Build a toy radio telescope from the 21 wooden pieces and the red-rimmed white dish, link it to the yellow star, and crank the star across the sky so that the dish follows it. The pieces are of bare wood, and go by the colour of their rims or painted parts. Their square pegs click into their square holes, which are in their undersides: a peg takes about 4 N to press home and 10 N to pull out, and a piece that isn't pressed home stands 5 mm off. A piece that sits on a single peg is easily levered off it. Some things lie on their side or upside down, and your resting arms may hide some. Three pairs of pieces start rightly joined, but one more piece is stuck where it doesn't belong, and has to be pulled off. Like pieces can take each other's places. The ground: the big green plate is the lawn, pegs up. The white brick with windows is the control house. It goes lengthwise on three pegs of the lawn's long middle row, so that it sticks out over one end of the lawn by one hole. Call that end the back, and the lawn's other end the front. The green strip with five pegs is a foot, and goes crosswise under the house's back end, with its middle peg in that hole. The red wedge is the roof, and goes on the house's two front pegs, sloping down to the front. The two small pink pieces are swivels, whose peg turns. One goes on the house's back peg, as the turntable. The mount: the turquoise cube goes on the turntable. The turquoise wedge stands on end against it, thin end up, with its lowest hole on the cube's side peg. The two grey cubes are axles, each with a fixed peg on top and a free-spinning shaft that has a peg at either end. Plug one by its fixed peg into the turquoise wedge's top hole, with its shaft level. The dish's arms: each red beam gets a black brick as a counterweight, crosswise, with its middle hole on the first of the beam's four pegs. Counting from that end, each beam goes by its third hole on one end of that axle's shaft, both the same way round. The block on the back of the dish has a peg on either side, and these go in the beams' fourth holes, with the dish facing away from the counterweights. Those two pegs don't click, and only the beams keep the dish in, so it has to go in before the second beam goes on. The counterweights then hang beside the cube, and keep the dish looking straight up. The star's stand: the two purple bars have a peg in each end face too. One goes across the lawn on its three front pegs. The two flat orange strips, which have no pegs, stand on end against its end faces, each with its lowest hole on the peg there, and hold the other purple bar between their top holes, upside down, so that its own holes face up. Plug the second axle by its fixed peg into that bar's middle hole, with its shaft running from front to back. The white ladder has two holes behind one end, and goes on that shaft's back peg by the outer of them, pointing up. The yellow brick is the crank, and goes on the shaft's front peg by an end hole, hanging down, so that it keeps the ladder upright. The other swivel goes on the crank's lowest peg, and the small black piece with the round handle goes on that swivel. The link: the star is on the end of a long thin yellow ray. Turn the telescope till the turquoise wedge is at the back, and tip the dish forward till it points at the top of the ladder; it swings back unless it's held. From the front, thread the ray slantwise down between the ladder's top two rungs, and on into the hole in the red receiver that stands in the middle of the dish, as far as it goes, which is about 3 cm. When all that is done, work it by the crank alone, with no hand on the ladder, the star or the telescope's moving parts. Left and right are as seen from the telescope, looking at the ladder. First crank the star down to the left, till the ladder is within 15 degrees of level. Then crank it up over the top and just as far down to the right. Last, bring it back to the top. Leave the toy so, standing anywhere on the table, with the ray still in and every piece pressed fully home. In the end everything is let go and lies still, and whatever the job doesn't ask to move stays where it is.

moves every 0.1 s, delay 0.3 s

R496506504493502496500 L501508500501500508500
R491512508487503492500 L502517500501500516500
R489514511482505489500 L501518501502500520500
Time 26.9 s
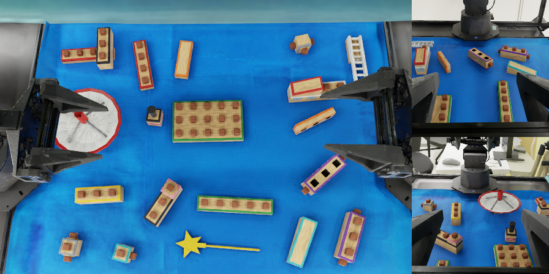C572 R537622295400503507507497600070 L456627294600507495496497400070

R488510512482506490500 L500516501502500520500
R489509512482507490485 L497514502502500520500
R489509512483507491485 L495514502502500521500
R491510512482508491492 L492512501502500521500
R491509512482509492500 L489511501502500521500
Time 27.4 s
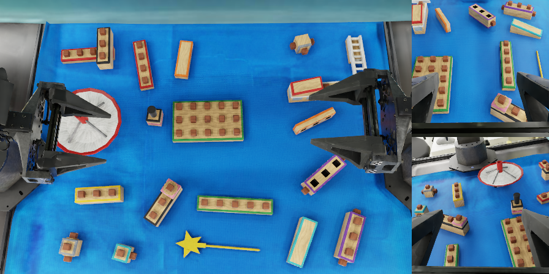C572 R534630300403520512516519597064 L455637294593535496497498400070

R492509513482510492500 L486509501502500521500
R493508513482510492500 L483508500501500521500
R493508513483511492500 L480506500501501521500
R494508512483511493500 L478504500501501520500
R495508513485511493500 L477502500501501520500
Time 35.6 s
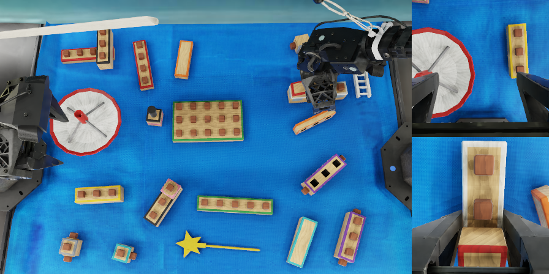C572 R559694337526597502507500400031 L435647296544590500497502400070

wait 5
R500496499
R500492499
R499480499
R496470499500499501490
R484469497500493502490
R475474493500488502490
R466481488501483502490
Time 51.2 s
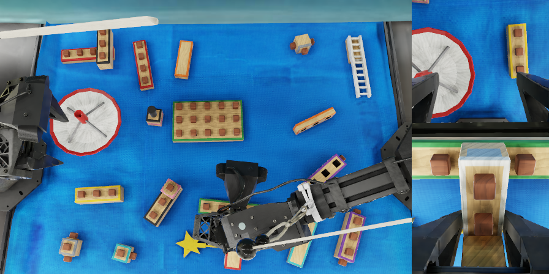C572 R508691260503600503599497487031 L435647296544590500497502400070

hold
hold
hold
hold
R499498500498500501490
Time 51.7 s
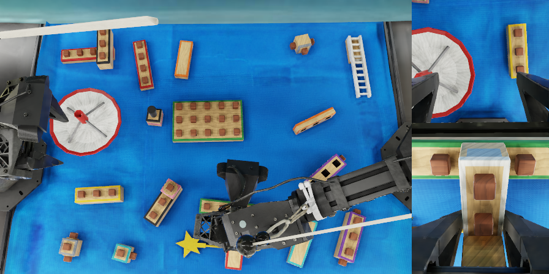C572 R509691260504600502599497487031 L435647296544590500497502400070

R499497500496500501490
R499496501494500501490
R499497500494500501490
R499496500494501501490
R499497500494501501490
R499498500496500501490
R498498499
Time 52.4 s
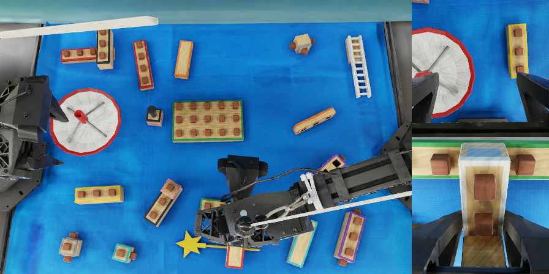C572 R509690260503600495599496487031 L435647296544590500497502400070

R498499499
R498498499
R498498499
R498498499
R498498500
R498498499
R498498499
R499499500
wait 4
R500490500 L511501506506503500500
R499480500 L521502513513506499500
R498469506500504501490 L528501514516508499500
R498463511500508502490 L529499513517509498500
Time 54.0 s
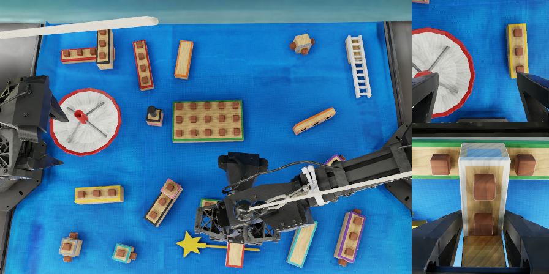C572 R509688260503600491599496488031 L437648298544590503496506400070

R497470513500508502490 L523498509513508498500
R498473520500513503490 L524497508513509498500
R499475527500518504490 L528497508515510498500
R500483523500514503490 L521497505511508498500
R503486525500515503490 L523497503512510498500
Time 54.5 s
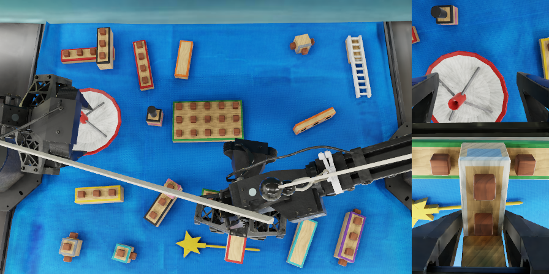C572 R508675265498600491597500475031 L447650303545587517484527405070

R505484528499518503490 L528496503514512497500
R504489520499513502490 L522496502510509498500
R505490524499514502490 L523496499510510497500
R507489526499518502490 L527497499513512497500
R507488530499521502490 L531499497515515498500
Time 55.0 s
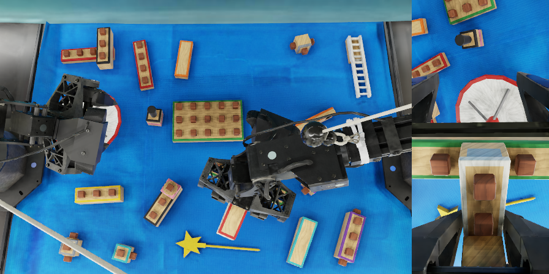C572 R509666275490599491589505455031 L456651304549584525472542413070

R506491534499522502490 L533499494515516498500
R505498534499522501490 L533500492515516498500
R503502534499523500490 L532500490514516498500
R500510534498523498490 L531501488513517498500
R498514535498523497490 L530502487513517498500
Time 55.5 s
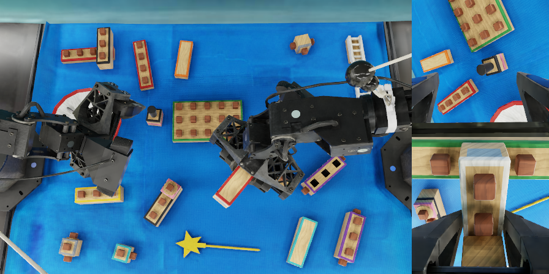C572 R511660287482598493572508431031 L467654303554578531456558431070

R496521535498522495490 L526501487511515498500
R495527535498522494490 L521500487509513498500
R494531535498522494490 L513496492505508498500
R492531536498522494490 L507493495502504497500
R494524524498514495490 L504492498501501497500
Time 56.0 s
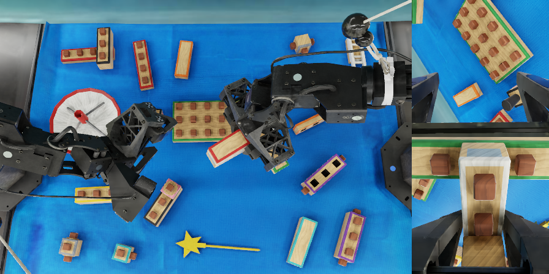C572 R511663302483598496543504410031 L478658298561573531442568454070

R495524524498514495490 L502493498
R496525525498516496490 L502493498
R497523522499514496490 L501493499
R498522520499512496490 L501493500
R499523516499510496490 L501494500
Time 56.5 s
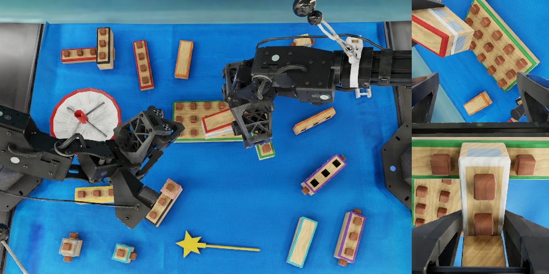C572 R509672314487599497519500402031 L480658297563572530441569458070

R499522514499509497490 L500495499
R499520513499508497490 L500496499
R500515509499505497490
R500515505499503498490
R500515503
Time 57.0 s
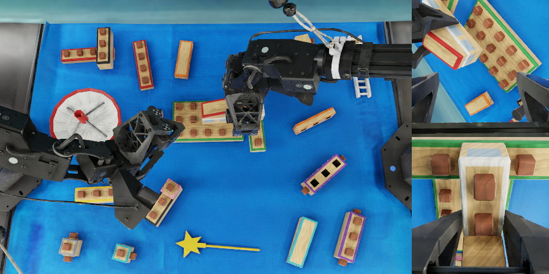C572 R509678321489599498504499400031 L480656297564571530442570458070

R500516502
R502518501499501497490
R503520500499501497490
R504520500499501497490
R504516500499501497490
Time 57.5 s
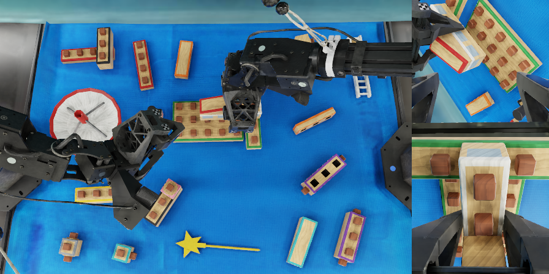C572 R507680322488599499502499400031 L480656297564571530442570458070

R504513500499501497490
R505512500499501497490
R505512500499501497490
R505512499499501496490
R504512500499501497490
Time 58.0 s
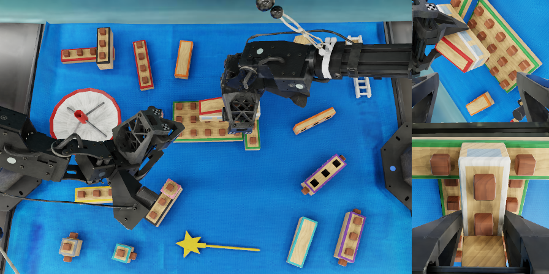C572 R507682322488599499502499400031 L480656297564571530442570457070

R504509500
R503505500
R501503500
hold
hold
hold
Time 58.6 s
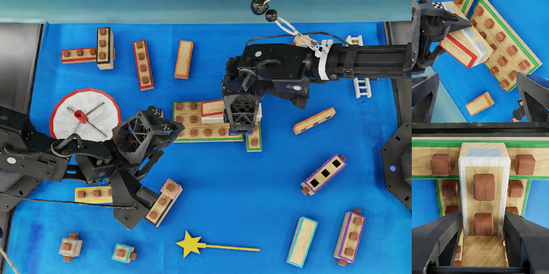C572 R508685322490600498501498400031 L480656297564571530442570457070

hold
R499500499
R498501498500501501490
R498502499
R498502499
R499502499
R500502498
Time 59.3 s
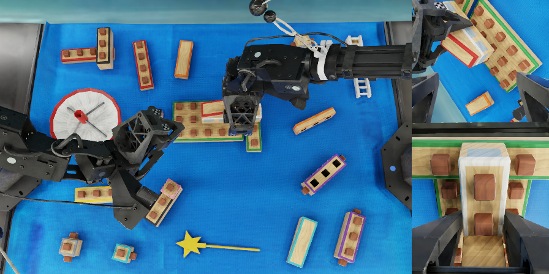C572 R508685322490599498500498400031 L480656297564571530442570457070

R499502498
R498502498499500501490
R498502499
R499501499
hold
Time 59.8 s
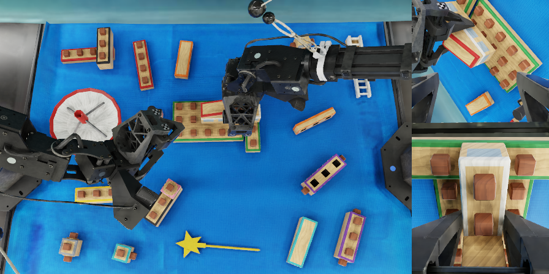C572 R508686322489599498500498400031 L480656297564571530442570457070

R500501500
R499501500
R499502499
R500502500
R500502500
R500502500
R500503500
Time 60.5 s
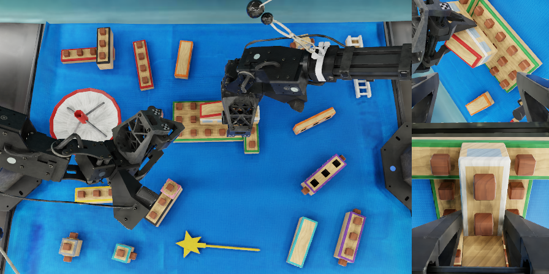C572 R508687322489599498499498400031 L480656297564571530442570457070

R500502499
hold
hold
hold
R501503499
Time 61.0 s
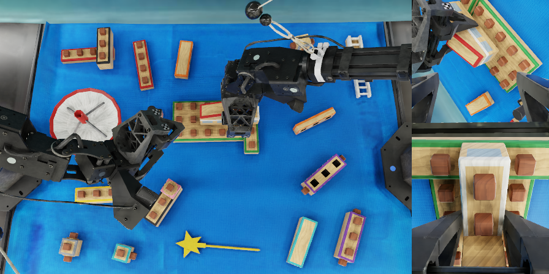C572 R508688322489599498500498400031 L480656297564571530443570457070

R500504500
R502506500500499499490
R503507500
R504508499500499498490
R506510499500500497490
R507512499500499496490
R507513499500499496490
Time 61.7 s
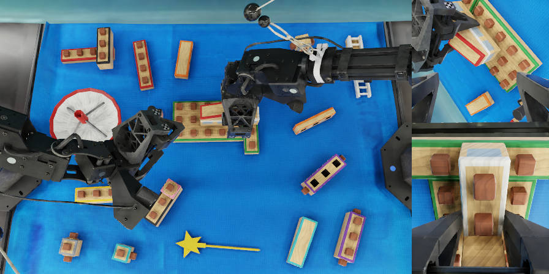C572 R508689322489599498500498400031 L480656297564571530443570457070

R509515499500499495490
R509515499500499495490
R511516499500499495490
R512517499500499494490
R512517499500499494490
R514518498500499493490
R500500500500500500490
hold
R501502500
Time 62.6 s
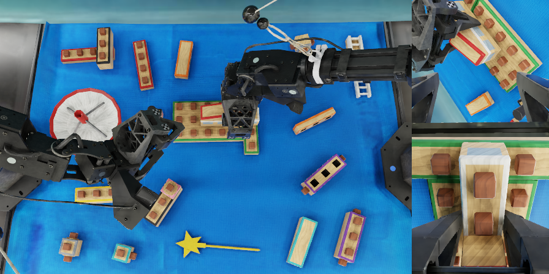C572 R508690322489599498500498400031 L480656297564571530443570457070

R502504499
R502504500
R504505500500499496490
R505507501500499493490
R506508501500499493490
R507509501500500493490
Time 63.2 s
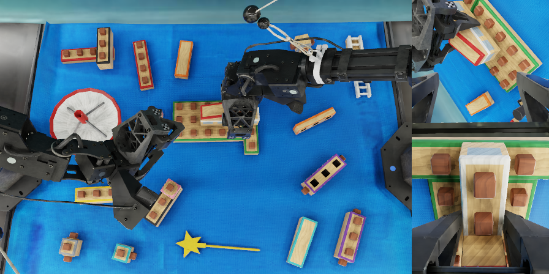C572 R508689322489599498500498400031 L480656297564571530443570457070

R508510501500499494490
R509511501500499494490
R510513500500499494490
R511514500500499494490
R512514500500499493490
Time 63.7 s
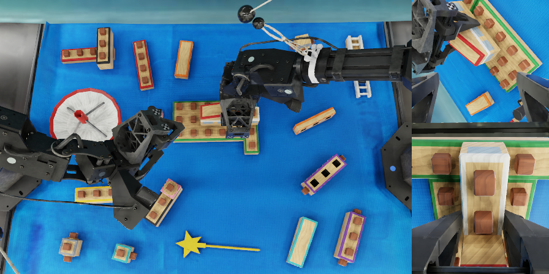C572 R508689322493600498500498400031 L480656297564571530443570457070

R513515500500499493490
R514517500500499493490
R515518500500499492490
R516519500500498492490
R518521500499498491490
R519522499499498490490
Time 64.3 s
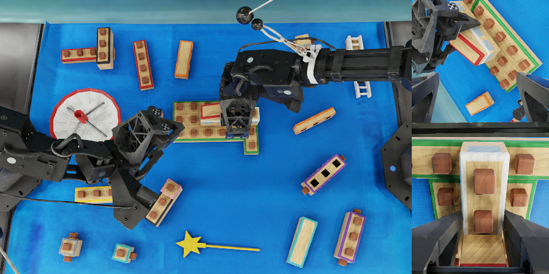C572 R508689322493600498500498400031 L480656297564571530443570457070

R520523499499498490490
R519523499499498490490
R500500500500500500490
hold
R502503500
R502503499
R503504500500500496490
R504506500500500493490
R504506501501499493490
R505507501501499494490
R506509500500499495490
R507510500500499495490
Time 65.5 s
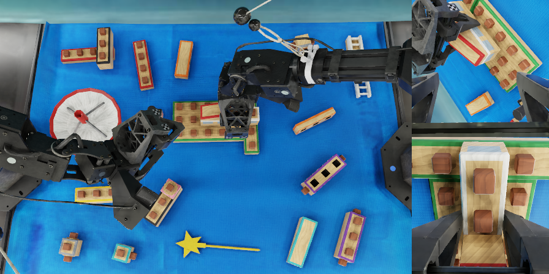C572 R508689322497600498501498400031 L480656297564571530443570457070

R508511500500499495490
R509513499500499495490
R510513499500499494490
R510514500500499494490
R511515499500499494490
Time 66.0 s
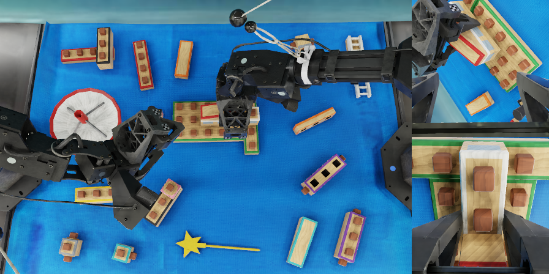C572 R508689322498600499501499400031 L480656297564571530443570457070

R512516499500499494490
R513518498500499493490
R514519498499499492490
R515520498499498492490
R516521498499499491490
R516521497499498491490
R516521498499499492490
R516521498499499492490
R516521498499498491490
R516521498499498491490
R516521498499499492490
R517522498499499491490
R516521498499498492490
R516521498499498492490
R509512499499499495490
R502503500500500499490
R503504499
R504506499
R504506499
R504506499
R504506499
R504506499
R504506499
R504506499
R504506499
R504507499500500495490
R504508500501500493490
R506509500501499492490
R505508501501499494490
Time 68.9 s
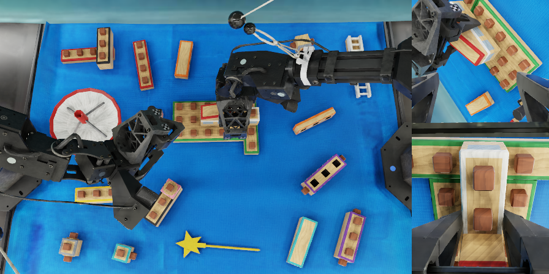C572 R508689322500600499500499400031 L480656297564571530443570457070

R506509500500499495490
R507511500500499495490
R508512500500499495490
R509513499500499495490
R510515499500499494490
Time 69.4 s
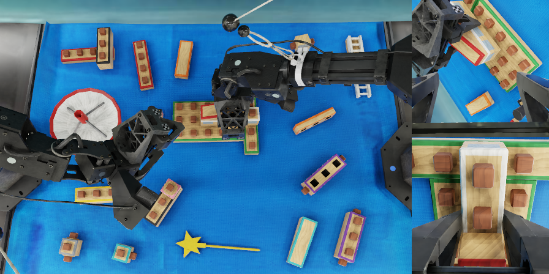C572 R508689322503600500500500400031 L480656297564571530443570457070

R510516499500499494490
R511517498500499493490
R512519498499499493490
R513520498499499493490
R514521498499499492490
R515522497499499492490
R516524497499499491490
R516524497499499491490
R516523497499499491490
R516523497499499491490
R516523497499499491490
R516523497498499491490
R516523497498499491490
R516523497498499491490
R516524496498499491490
R509513498499499495490
R502503500500500499490
R503504500
R504506500
R504506500
R503505500
R504506500
R504506500
R504506500
R504506500
R504507500500500496490
R504507500500500493490
R504508500500500493490
R505508501501499494490
R506510500501499495490
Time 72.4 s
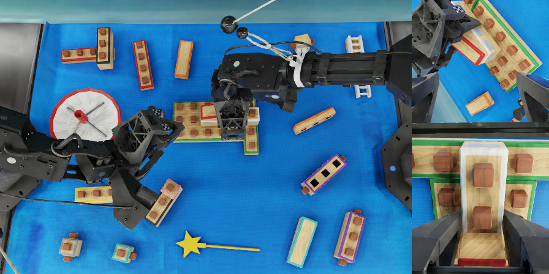C572 R508690322505600500500500400031 L480656297564571530443570457070

R507511500500500495490
R508512499500499495490
R509514499499499495490
R510516498499499494490
R510517498499499494490
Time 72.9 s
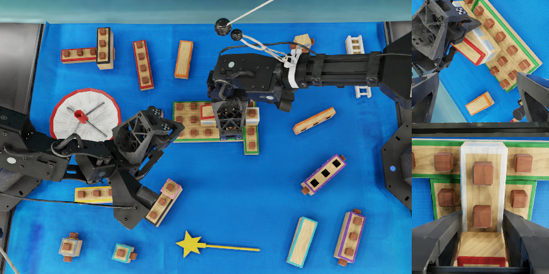C572 R508690322508600500500500400031 L480656297564571530443570457070

R511518497499499493490
R512518497499499493490
R514520497499499493490
R515522497499499492490
R516523496499499491490
R517525496499499491490
R517525496499499491490
R516524496498499491490
R516524496498499491490
R516524496498499491490
R516524496498499491490
R516524496498499491490
R516524496498499491490
R516524496498499491490
R513519496499499493490
R509514497499500495490
R506509498499500497490
R503504499500500498490
R504505499
R504506499
R504506499
R504506499
R504506499
R504506499
R504506499
R504506499
R504502499
R504499499
R505496498500497498490
R504493497500494499490
R504493494500487500490
R505493491500481500490
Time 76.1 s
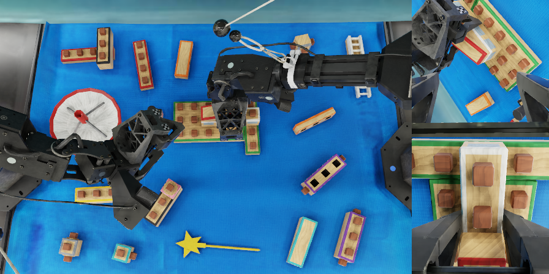C572 R509690322509600500501500400031 L480656297564571530443570457070

R503493489500478501490
R502493487500478502490
R501493486500477502490
R501493486500477502490
R500493488501485502490
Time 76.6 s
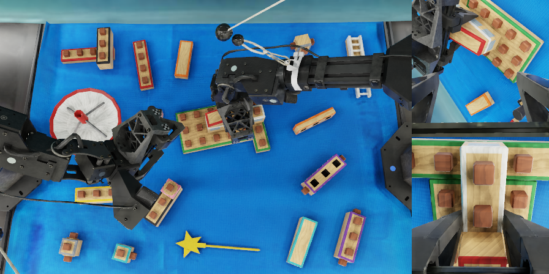C572 R511690320511599502526499403031 L480656297564571530443570457070

R500493489501486502490
R500493489501483502490
R501493491500486502490
R501493492501485502490
R501493491501483502490
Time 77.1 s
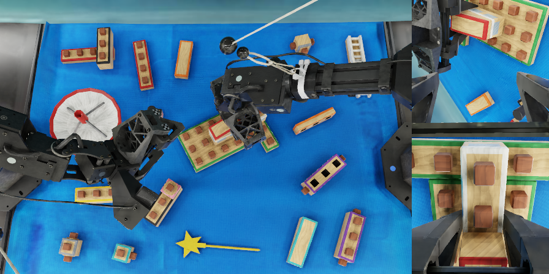C572 R512690317509599504552498414031 L480656297564571530443570457070

R501493491501486502490
R499493494501493502490
R499493497501497502490
R498492498
R498493498
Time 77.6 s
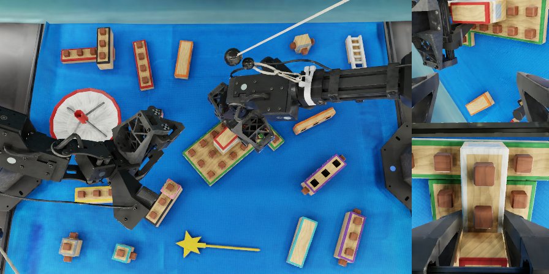C572 R513690314508600505565499424031 L480656297564571530443570457070

R498493498
R497493498
R498495499
R499498500
hold
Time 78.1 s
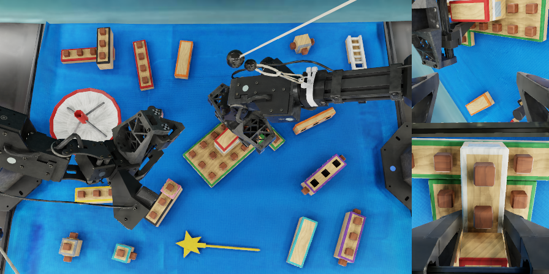C572 R513689314507600506566500425031 L480656297564571530443570457070

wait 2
R499501500
R498503500499500499490
R498504500
R497505501
R497506501
R497506501
R498506501
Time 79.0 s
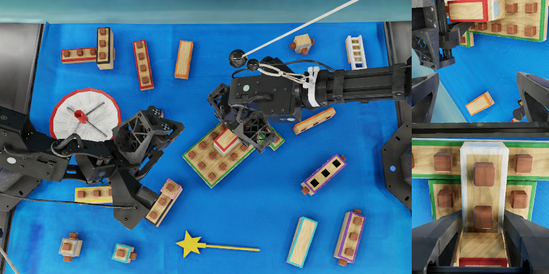C572 R513688314506600506566500425031 L480656297564571530443570457070

R498506501
R498506501
R498506501
R498503501
R499502501
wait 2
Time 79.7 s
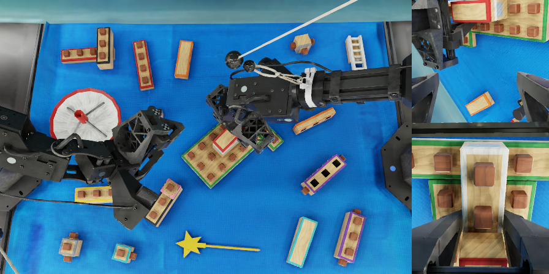C572 R512690314507600505566499425031 L480656297564571530443570457070

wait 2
R500500501500500499514
R500500501500500499508
R500500500500500500505
hold
R502502500
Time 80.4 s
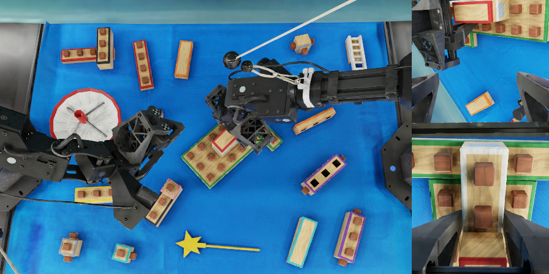C572 R512690314507600505566499425039 L480656297564571530443570457070

R502501500
R502499499
R502496499
R502492499
R500487500
R498480499
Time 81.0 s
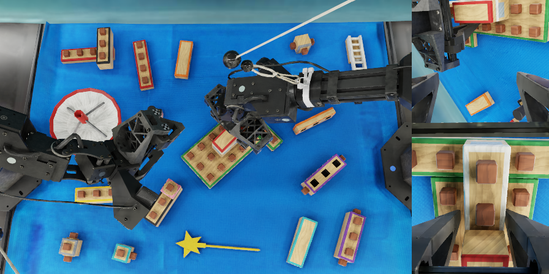C572 R512690314508600505566499425038 L480656297564571530443570457070

R495474499
R494470499
R494467499
R495471498
R495475498
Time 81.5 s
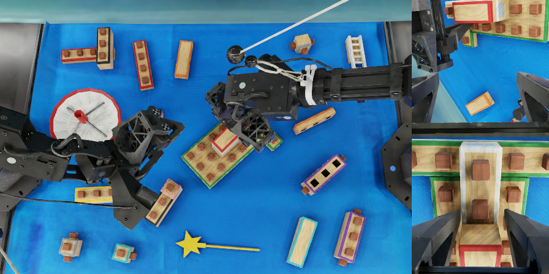C572 R513683314510599505566497425038 L480656297564571530443570457070

R496474498
R496471497
R503464496501499505518
R509458494501499507518
R512462494501499507510
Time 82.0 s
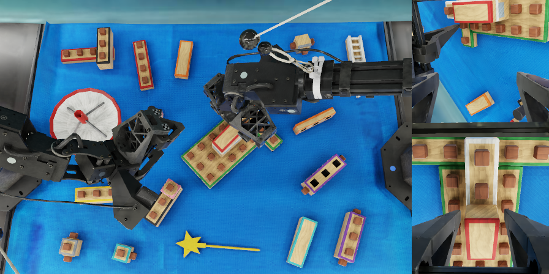C572 R512676314510599505566497425038 L480656297564571530443570457070

R518467489501495505500
R521468485501492505500
R520472485501491504500
R518479482501486502500
R517485478502482500500
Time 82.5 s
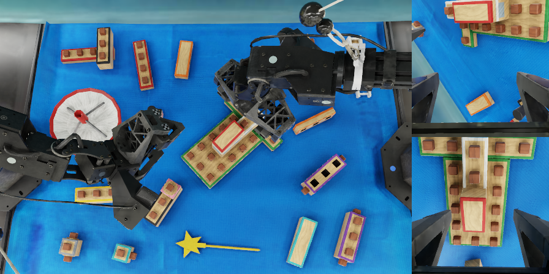C572 R517660311501600506569504427055 L480656297564571530443570457070

R513491476502479498500
R510496476501478496500
R507500478501478495500
R507502479501478495500
R506502479501478495500
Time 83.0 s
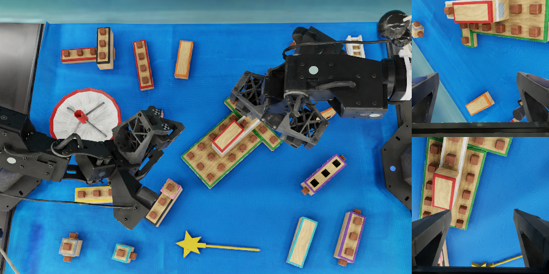C572 R523654303499600508586505448055 L480656297564571530443570457070

R506503480501478495500
R506503480501478495500
R507504480501478494500
R507504480501478494500
R507505480501479494500
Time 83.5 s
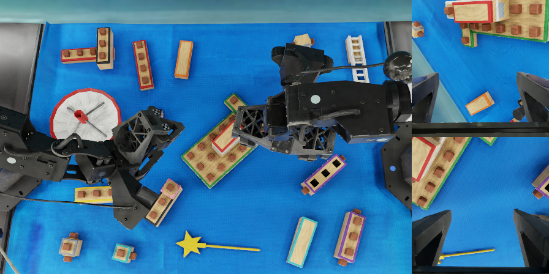C572 R525654294504600509598498480055 L480656297564571530443570457070

R507506481501479494500
R508506481501478493500
R508506482501478493500
R508505482501479493500
R509506482501479493500
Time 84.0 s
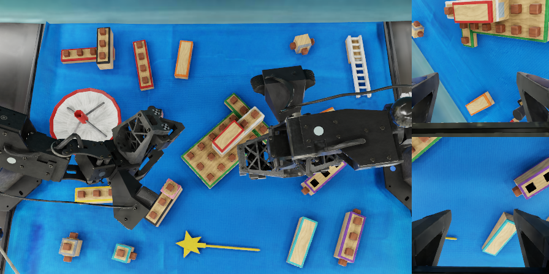C572 R528655286508599511599490514055 L480656297564571530443570457070

R509505482500478493500
R508505482500478494500
R509504483501479494500
R509505483501479493500
R510505483501479493500
